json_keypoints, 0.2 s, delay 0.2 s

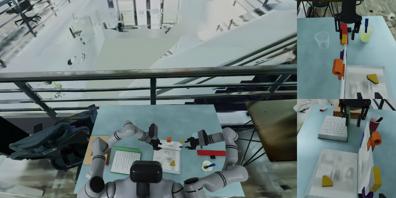R 323 -298 187, 9 65 -75, 99 -2 10, 35. L 299 -94 222, -4 -60 -80, -100 6 1, 29. Camera -72 -48 1233, 62 4 -78, 2 -100 -3
{"right": {"points": [312.2, -376.5, 277.0, 295.8, -297.8, 183.8, 350.5, -299.2, 189.2]}, "left": {"points": [303.5, -21.9, 317.5, 274.3, -92.5, 221.8, 322.9, -95.3, 221.4]}}

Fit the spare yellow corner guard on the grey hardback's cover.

{"right": {"points": [291.3, -379.8, 322.6, 280.4, -301.9, 228.7, 326.9, -293.5, 243.3]}, "left": {"points": [250.5, -51.3, 301.0, 220.9, -113.5, 198.9, 276.3, -114.8, 198.7]}}
